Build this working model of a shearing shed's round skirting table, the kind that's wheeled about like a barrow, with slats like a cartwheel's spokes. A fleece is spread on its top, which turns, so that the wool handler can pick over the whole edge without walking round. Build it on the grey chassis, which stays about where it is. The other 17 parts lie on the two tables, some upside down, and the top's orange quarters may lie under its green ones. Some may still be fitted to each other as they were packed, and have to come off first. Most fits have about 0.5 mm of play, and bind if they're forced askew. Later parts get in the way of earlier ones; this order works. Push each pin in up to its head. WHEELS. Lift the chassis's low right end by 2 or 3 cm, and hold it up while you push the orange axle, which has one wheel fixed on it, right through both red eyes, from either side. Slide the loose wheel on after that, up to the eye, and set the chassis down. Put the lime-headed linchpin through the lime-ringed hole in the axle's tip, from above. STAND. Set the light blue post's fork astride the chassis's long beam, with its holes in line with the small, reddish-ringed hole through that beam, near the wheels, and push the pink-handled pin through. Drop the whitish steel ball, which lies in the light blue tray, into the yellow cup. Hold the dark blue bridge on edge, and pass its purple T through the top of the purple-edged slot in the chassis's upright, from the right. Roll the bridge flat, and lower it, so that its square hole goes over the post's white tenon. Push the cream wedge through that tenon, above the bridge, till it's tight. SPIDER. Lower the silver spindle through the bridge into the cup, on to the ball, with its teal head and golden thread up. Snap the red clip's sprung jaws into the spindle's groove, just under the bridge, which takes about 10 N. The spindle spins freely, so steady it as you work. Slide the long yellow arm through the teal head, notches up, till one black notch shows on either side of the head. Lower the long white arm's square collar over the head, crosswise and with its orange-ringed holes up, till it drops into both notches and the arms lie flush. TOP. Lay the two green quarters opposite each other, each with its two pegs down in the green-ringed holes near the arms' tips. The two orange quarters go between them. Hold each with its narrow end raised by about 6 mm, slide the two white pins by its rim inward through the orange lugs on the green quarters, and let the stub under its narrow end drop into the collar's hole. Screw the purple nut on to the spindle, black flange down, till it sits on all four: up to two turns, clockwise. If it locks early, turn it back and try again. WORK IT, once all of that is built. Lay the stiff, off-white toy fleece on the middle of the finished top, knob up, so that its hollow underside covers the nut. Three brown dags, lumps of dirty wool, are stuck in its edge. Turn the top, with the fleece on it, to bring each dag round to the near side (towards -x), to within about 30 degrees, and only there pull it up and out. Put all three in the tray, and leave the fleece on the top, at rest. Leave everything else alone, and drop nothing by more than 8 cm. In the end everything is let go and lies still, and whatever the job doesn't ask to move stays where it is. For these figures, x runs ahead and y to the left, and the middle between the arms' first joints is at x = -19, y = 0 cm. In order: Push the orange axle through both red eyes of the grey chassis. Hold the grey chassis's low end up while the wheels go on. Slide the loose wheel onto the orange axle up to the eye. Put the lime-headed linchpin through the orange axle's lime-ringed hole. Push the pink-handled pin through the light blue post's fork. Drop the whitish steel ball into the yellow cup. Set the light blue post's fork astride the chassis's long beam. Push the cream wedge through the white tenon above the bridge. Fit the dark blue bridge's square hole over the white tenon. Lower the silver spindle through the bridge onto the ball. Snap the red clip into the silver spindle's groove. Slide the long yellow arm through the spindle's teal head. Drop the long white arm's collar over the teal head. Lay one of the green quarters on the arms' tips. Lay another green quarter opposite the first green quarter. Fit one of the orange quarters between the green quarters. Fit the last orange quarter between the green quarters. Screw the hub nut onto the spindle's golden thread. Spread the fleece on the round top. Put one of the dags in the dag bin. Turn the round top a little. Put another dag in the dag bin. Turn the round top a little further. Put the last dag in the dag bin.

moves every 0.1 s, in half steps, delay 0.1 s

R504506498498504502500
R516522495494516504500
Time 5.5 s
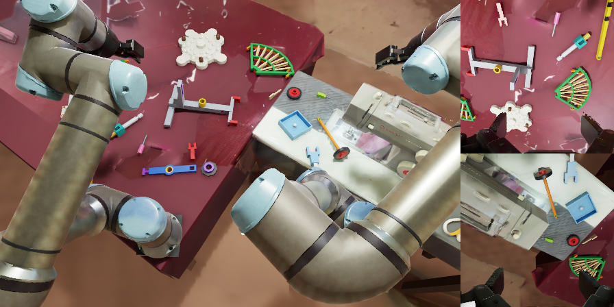C563 R609643388501589546400499506088 L426642395501588548400501500087

R533546488488530509500
R547566483483544511500
R553578479481552511500
R553580477481556509500
R547574475484552507500
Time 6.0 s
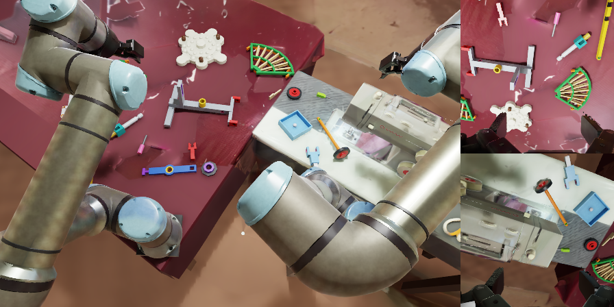C563 R618655384507594535406494534088 L426642395501588548400501500087

R539558478486542507500
R525538484492528504500
R514518493496514502500
R504506498
hold
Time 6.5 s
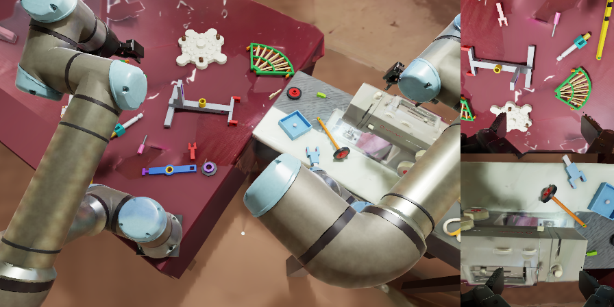C563 R624665381510596525418494556088 L426642395501588548400501500087

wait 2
R498502500
R494510500498502500500
R486520501494506500500
R478532501492510500500
R472542502490514503500
R466550502490518501500
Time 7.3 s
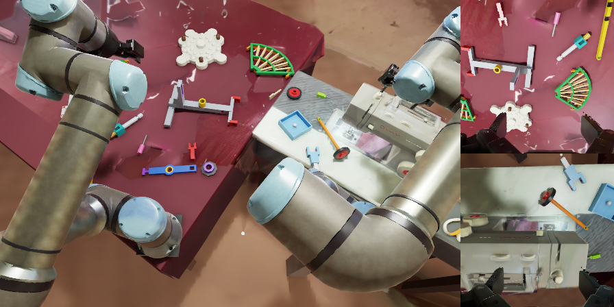C563 R621669381511597522420496560088 L426642395501588548400501500087

R460558500488522499500
R454562499488524497500
R452566497488524495500
R450566495488524493500
R447568491489526489500
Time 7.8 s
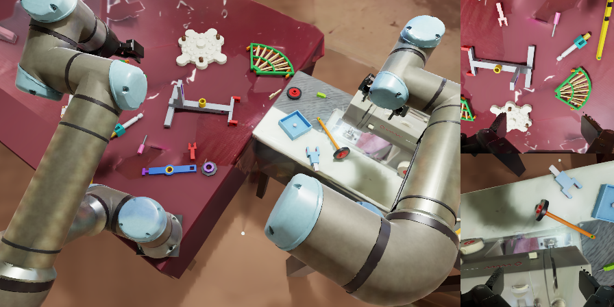C563 R612683381516598510432503573088 L426642395501588548400501500087

R445566487491526484500
R445566485493526482500
R447562483497524480500
R451558483499524480500
R453552481503522478500
